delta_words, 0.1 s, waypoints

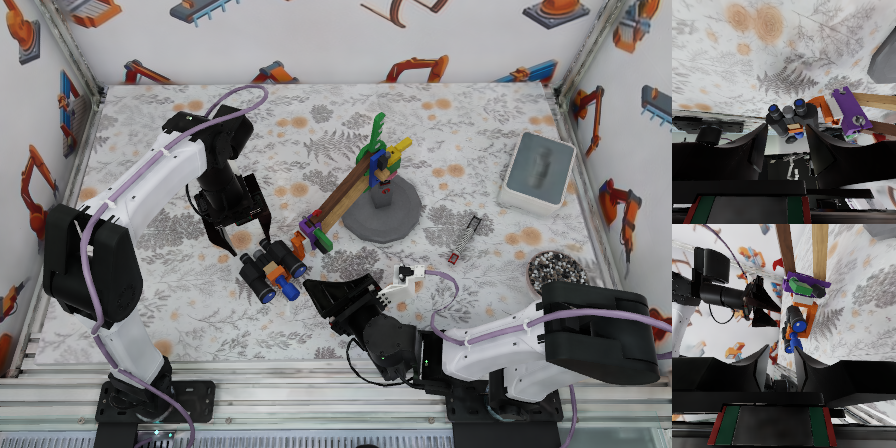R -25 802 337, -51 13 85, 33 94 6, 40. L -152 814 435, 16 99 -5, 91 -12 40, 60. Camera 948, 1 87 50, 100 -1 0

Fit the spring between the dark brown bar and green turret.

R right 40 down 4 away 9 tipaway 1 cw 6 tipright 11 open 1 L left 3 up 14 near 7 tipaway 4 cw 10 tipright 4 close 1
